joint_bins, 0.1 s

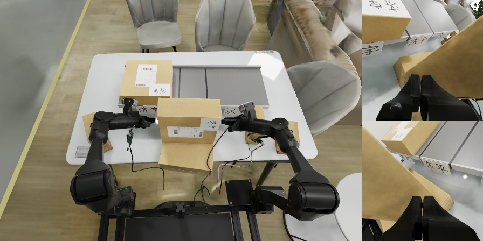R joints -3 70 -42 69 53 -66, 283 -142 217, 46 72 -52, 57 -69 -44, 0. L joints 12 77 -50 -64 66 64, 295 173 217, 38 -73 -57, -54 -67 50, 0. Camera -136 49 954, 50 0 -87, -1 -100 -1

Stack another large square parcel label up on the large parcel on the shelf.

128 128 128 127 128 128 1 128 128 128 128 127 127 0
